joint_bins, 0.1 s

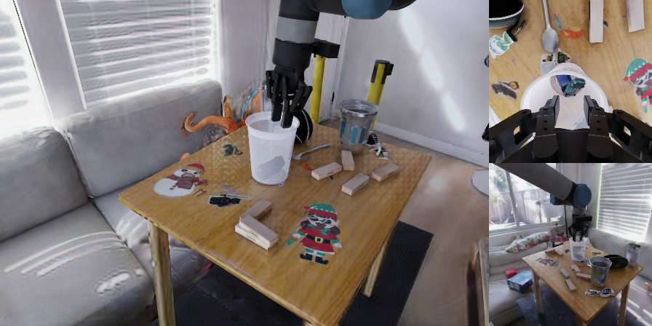R joints -194 -68 94 -117 -84 103, 638 5 152, 5 10 -99, -89 46 0, 32. Camera 336 594 431, 48 -71 -52, -83 -56 0

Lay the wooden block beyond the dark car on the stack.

124 125 140 119 125 122 95
